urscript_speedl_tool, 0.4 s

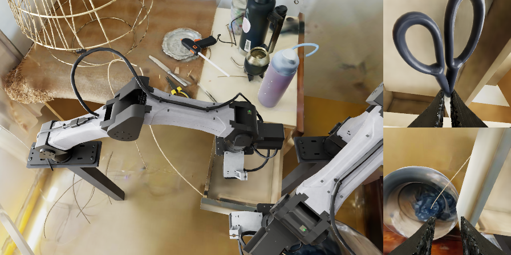R 167 720 59, -4 100 0, 2 0 100, 33. L 103 747 296, 1 98 22, -100 1 0, 10. Camera 748, -2 90 44, 100 2 0

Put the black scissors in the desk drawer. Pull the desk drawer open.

speedl(in_tool([0.000, 0.000, 0.000, 0.00, 0.00, 0.00]), a=5) # right
rq_move(163) # right
speedl(in_tool([0.020, -0.018, 0.058, 0.06, 0.05, 0.09]), a=5) # left
rq_move(255) # left
